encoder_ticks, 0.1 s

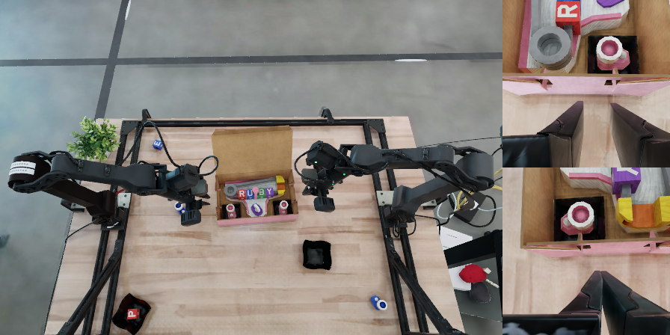R joints -19 78 43 -30 -14 -18, 55 -166 94, -10 47 -88, 99 6 -8, 0. L joints 6 75 37 -18 0 1, 33 152 91, 5 -56 -83, -100 -8 -1, 20. Camera -305 10 1041, 43 0 -90, -1 -100 0
1837,2939,2535,1706,1888,1845,0,2117,2906,2464,1841,2053,2064,20

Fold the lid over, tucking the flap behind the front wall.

1683,2938,2640,1587,1731,1756,0,2282,2784,2393,1950,2176,2181,22
